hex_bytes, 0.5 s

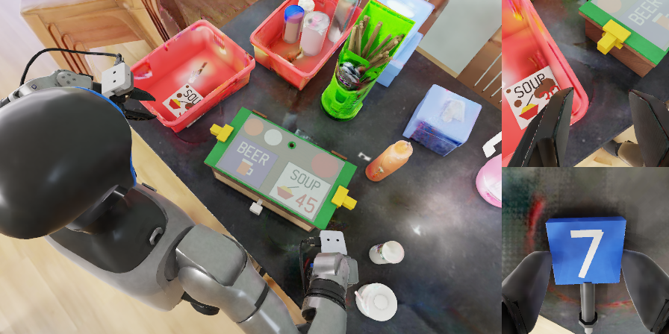R 164 794 23, -2 100 3, 100 2 -5, 50. L -221 609 363, 78 62 12, 16 -2 -99, 40. Camera 809, -1 94 35, 100 1 0

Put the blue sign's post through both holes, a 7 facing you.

8097FC6847EF7F97F287E80080080080080080083F
